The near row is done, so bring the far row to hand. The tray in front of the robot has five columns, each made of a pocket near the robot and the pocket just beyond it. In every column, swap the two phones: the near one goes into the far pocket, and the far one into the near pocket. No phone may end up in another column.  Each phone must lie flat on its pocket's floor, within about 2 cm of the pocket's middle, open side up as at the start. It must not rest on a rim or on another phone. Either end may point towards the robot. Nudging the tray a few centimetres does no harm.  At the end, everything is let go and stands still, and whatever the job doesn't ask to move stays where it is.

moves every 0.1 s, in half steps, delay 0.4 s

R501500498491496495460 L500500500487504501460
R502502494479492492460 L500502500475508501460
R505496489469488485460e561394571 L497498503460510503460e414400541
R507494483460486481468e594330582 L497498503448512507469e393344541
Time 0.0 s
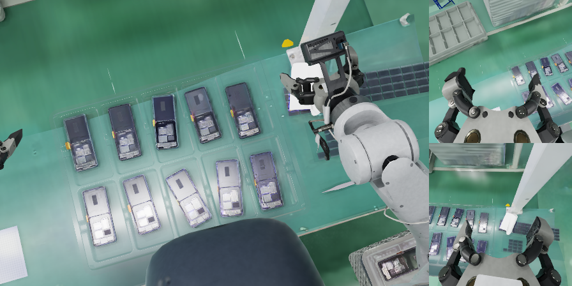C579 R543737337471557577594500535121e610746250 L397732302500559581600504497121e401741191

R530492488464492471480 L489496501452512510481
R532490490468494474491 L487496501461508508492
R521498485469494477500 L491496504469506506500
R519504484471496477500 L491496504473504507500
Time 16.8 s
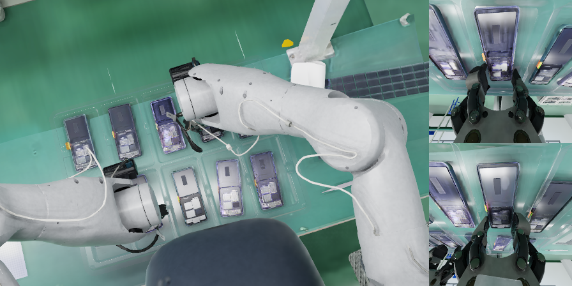C579 R496800319500600501594500534049e552689292 L463800265500600500594500534049e417672256

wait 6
R504464499 L505464497
R508424500 L508426494
R519432499 L482436503
R533464493 L454466510
R581482470498502499490 L403482506500500500490
R618478464 L372480506500502500490
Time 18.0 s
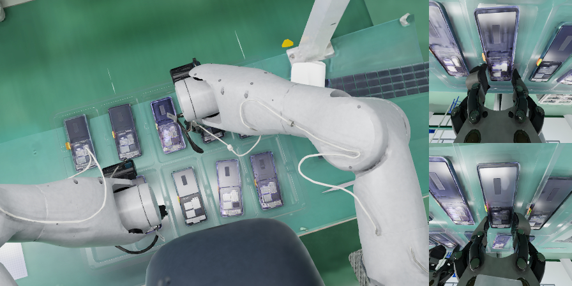C579 R497794318501600500594500534049e555686292 L463793264499600499594501535049e415668253

R635484461498506499490 L353488505
R635488461 L353494507501500502490e440488425
R636496459 L351506507e444502433
R633498460499504502490e628490458 L355516506500498500490
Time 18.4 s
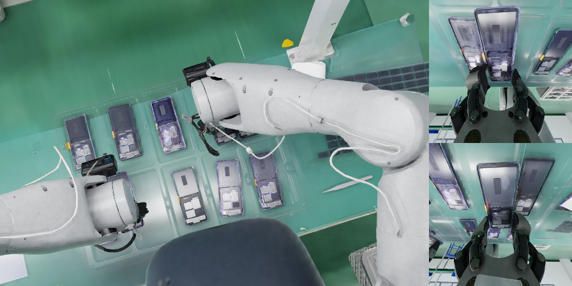C579 R511789314500600500594500534049e568678291 L447788266501600500595499532049e407660243

R632506458e626500450 L387524502
R630514457498506501490 L420530503
R598522467498506501490 L465540499
R567524477 L487548494e485542510
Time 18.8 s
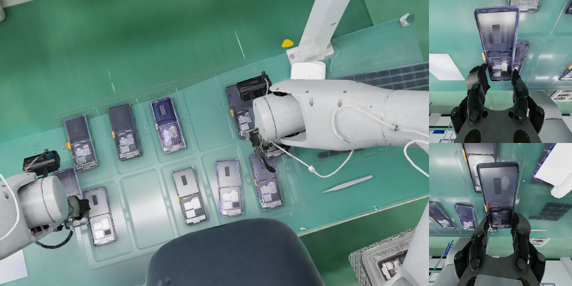C579 R538788306500600501594499533049e592672286 L418789267501600500595499530049e398658232

R530534490 L501540496e487538509
R510544494 L502532501
R501542498 L501518502500502500514
R499532498 L502510501500502500510
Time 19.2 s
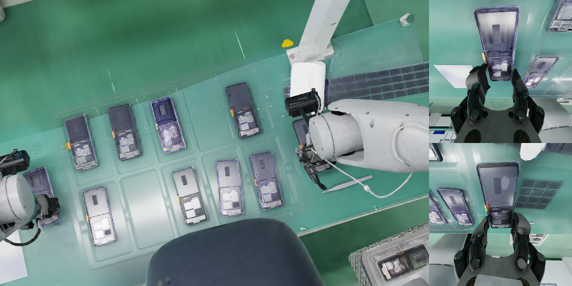C579 R558792300500600500595500531049e608674279 L408796267500600500595500531049e395662231

R498516499500500500514e501518504 L501502502502502501507
R498508499500500500509e504512501
R500502500500502500506
hold
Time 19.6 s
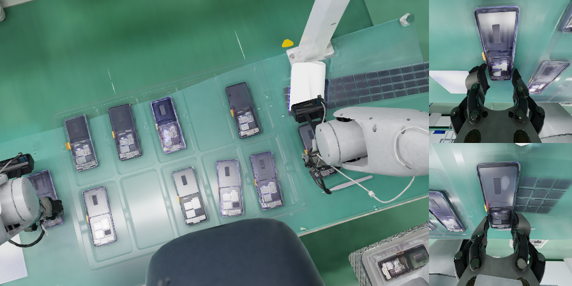C579 R559800299500600500595500530049e609677279 L408800267500600500595500531058e394666233

hold
hold
hold
hold
